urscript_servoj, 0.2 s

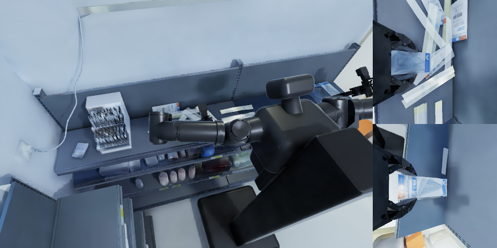R joints 127 -60 -101 -94 -80 22 33, 284 -687 130, 53 3 -85, 6 -100 0, 76. L joints 61 103 17 -145 103 -6 56, 330 246 9, 54 -2 -84, -2 -100 1, 76. Camera -367 512 1027, 59 -14 -80, -23 -97 0
servoj([2.2080, -1.0457, -1.7544, -1.6357, -1.4011, 0.3908, 0.5766]) # right
rq_move(67) # right
servoj([1.0559, 1.7965, 0.2968, -2.5232, 1.7979, -0.1039, 0.9771]) # left
rq_move(67) # left

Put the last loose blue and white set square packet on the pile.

servoj([2.2128, -1.0918, -1.7576, -1.5897, -1.3928, 0.3902, 0.5757]) # right
rq_move(101) # right
rq_move(101) # left
